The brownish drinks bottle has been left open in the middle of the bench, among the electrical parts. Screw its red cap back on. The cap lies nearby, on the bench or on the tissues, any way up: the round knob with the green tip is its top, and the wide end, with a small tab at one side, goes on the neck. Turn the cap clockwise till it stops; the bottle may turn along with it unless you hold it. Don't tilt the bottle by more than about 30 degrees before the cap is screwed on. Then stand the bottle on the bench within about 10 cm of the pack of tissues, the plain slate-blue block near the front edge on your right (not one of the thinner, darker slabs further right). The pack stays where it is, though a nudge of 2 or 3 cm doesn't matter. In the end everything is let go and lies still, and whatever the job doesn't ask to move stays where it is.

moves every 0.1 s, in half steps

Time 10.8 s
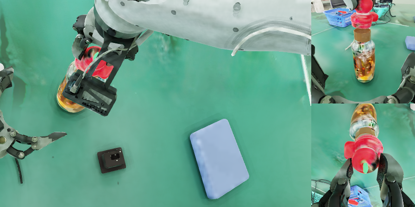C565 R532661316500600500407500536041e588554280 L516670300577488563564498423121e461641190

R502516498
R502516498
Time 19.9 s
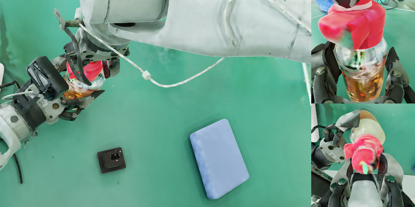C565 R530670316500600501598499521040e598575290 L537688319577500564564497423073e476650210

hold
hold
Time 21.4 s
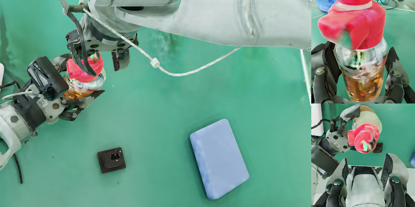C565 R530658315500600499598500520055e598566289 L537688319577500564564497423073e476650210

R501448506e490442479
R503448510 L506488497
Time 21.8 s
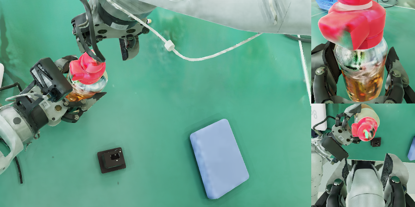C565 R530646315501600499598499520055e598557285 L538687317577503564564497423073e476650208

R497450506e490454475 L513468493
R497480506e486468479 L530468483504504496490
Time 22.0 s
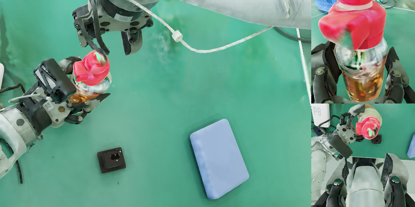C565 R529642315500600499598500520055e597553283 L540685316577503564564498423073e476650206

R503496508 L551468469502508496490
R503498506 L562466461502510496490
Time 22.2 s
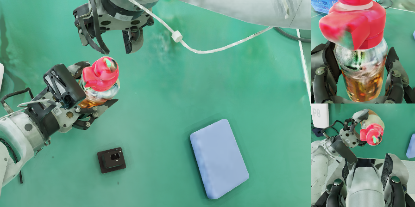C565 R530642316501600500598499520055e596552282 L544684313579503562562498421073e477650204

L564472462503510494490
Re487482485 L566480460502510496490
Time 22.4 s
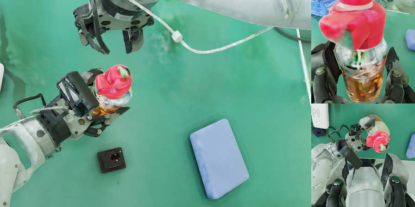C565 R530642315500600500598500520055e596551282 L550683309581503559559498419073e478650202

Re484480482 L566484458502510496490
R503496506 L566482460503510494490
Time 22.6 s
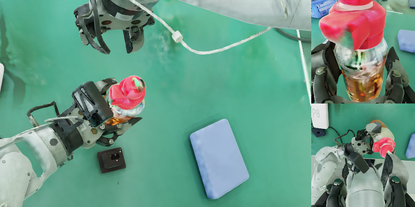C565 R530642316501600501598499520055e594550280 L556683305582503556557498418073e479650200

L566484460503510494490
L566482460502510496490
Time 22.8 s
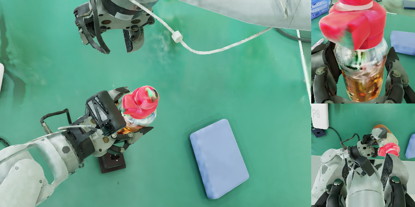C565 R530641316501600501598499520055e594549280 L562683301584503554554498416073e481650199

L566482458502510496490
Re485484485 L566482458503510494490
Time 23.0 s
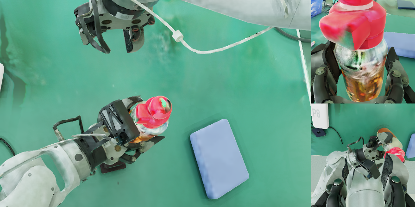C565 R530642316500600500598500520055e594549280 L568683296586503551551498414073e482650198

Re483484484 L564484460501510494490
L564484460500510496490
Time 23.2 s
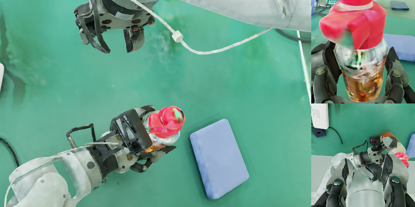C565 R530641316501600501598499520055e593548278 L574683292588503548548498412073e484651197

L566486458502510496490
L564484460503510494490
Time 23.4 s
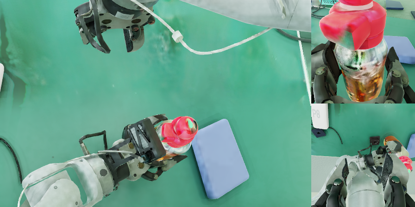C565 R530641316501600501598499520055e593548278 L580683288589503545545498411073e486651197

L540484476501506494490
L532492483500504496490
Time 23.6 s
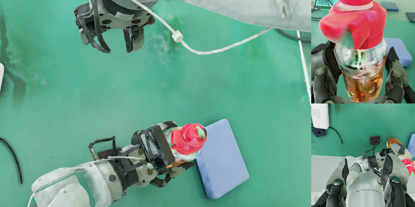C565 R530641316501600501598499520055e592547278 L583683286590503544544498410073e487651196

Re489492489 L532498483
Re489492489 L536496477503504494490
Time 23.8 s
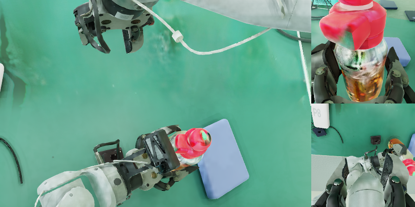C565 R530641316500600500598500520055e592547277 L586684284590503543543498410073e488651196

L532492483503504494490
L523494488
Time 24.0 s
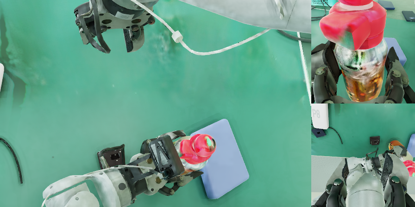C565 R530641316501600501598499520055e591547277 L589685282591503542542498409073e489651196

L514494495
L510498499
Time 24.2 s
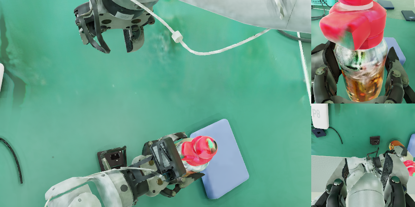C565 R530641316501600501598499520055e591547277 L589687281591503542542498409073e490651197

L508498499
L508496501
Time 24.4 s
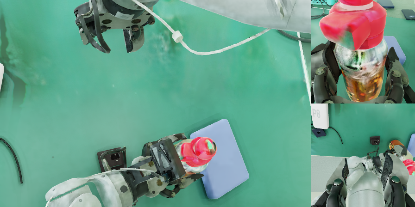C565 R530641316501600501598499520055e591546277 L590688281591503542542498409073e490651197

L508496501
L508500501
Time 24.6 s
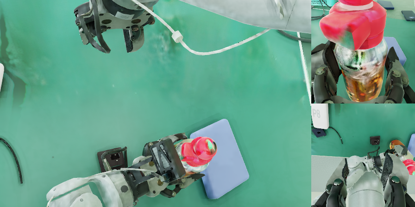C565 R530641316501600501598499520055e591546277 L590688281591502542542498409073e490651198

L506500499
L504500498
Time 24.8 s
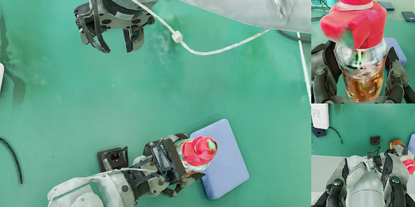C565 R530641316501600501598499520055e591546277 L590688282591501542542498409073e491651198

L502498496
L502498496
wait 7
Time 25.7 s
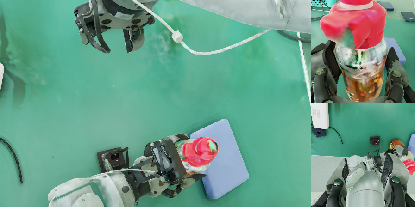C565 R530641316501600501598499520056e591546277 L591688281591501542542498409073e491651198

L500500500500500500540
L500500500500500500540
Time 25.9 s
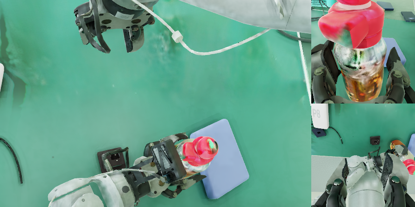C565 R530641316501600501598499520056e591546277 L591688281591501542542498409087e491651198

L500500500500500500535
L500500502500500500515
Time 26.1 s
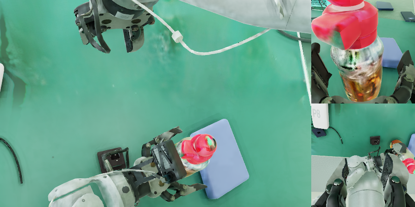C565 R530641316501600501598499520056e591546277 L591688281591501542542498409111e491651198

hold
hold
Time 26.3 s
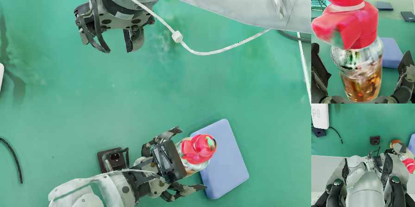C565 R530641316501600501598499520056e591546277 L591688281591501542542498409112e491651198

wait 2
L481496492
L461494482
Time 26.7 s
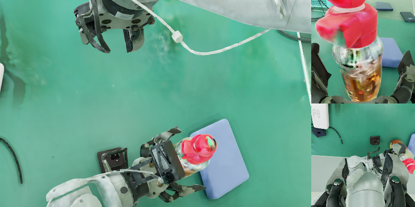C565 R530641316501600501598499520056e591546277 L589687280591501541541498409112e489651197

L442492473
L438488470
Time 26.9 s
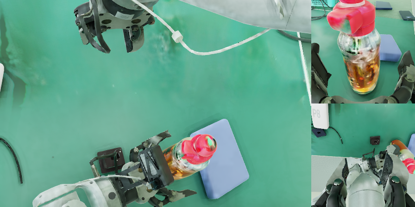C565 R530641316501600501598499520056e591546277 L583686277591501541541498409112e485650193

L442486473
L463492483
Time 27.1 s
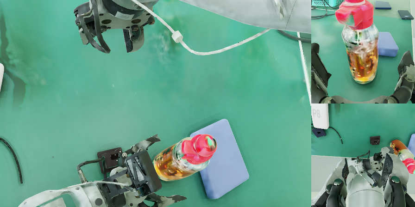C565 R530641316501600501598499520056e591546277 L578685275591501542542498409112e481648190

L460468480
L446440473
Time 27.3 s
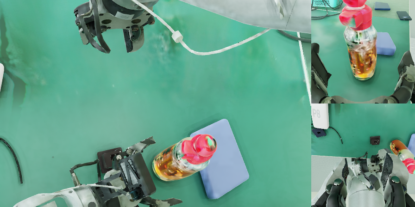C565 R530641316501600501598499520056e591546277 L574681273591501541541498409112e478647187

L460456480
L487486491
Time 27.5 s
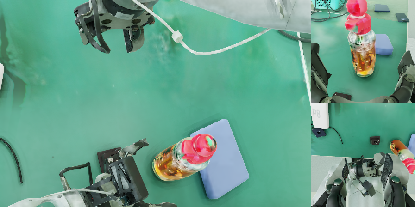C565 R530641316501600501598499520056e591546277 L571677272591501542542498409112e474645184

hold
hold
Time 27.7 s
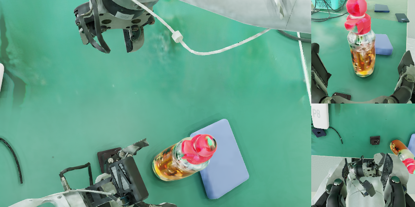C565 R530641316501600501598499520056e591546277 L571677271591501542542498409112e474644184

hold
hold
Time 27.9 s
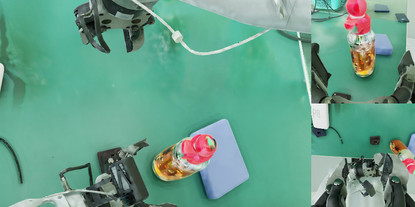C565 R530641316501600501598499520056e591546277 L571677271591501542542498409112e474644184

hold
hold
